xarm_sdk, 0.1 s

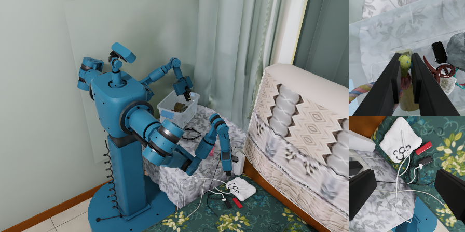R 385 -418 169, 25 -1 -97, -66 -73 -16, 72. L 655 268 161, 18 -36 -91, -97 -19 -11, 11. Camera -543 -1209 1314, 48 67 -56, 81 -59 0
right.set_servo_cartesian([385.1, -418.3, 168.8, -170.5, -10.9, -43.7])
right.set_gripper_position(850)
left.set_servo_cartesian([654.7, 268.5, 160.7, -172.9, -22.9, -81.7])
left.set_gripper_position(127)

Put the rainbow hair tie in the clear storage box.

right.set_servo_cartesian([385.1, -418.3, 168.8, -170.4, -10.9, -43.7])
left.set_servo_cartesian([653.2, 268.3, 115.9, -173.3, -22.6, -81.5])
left.set_gripper_position(0)
